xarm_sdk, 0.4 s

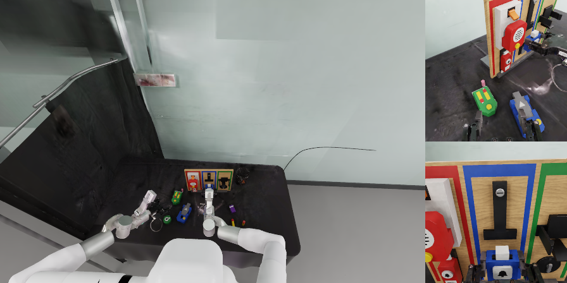R 551 -8 125, 99 8 -14, 8 -100 0, 46. L 417 224 154, 72 -48 -50, -56 -83 0, 57. Camera -41 -64 1186, 67 5 -74, 8 -100 1
right.set_servo_cartesian([550.9, -7.8, 124.9, 179.8, -81.7, 4.6])
right.set_gripper_position(556)
left.set_servo_cartesian([417.0, 224.0, 153.8, -179.7, -60.1, -34.0])
left.set_gripper_position(689)

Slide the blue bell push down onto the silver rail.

right.set_servo_cartesian([565.4, -5.8, 126.6, 180.3, -81.6, 4.2])
right.set_gripper_position(385)
left.set_servo_cartesian([417.4, 224.2, 154.3, -179.6, -60.1, -34.1])
left.set_gripper_position(700)
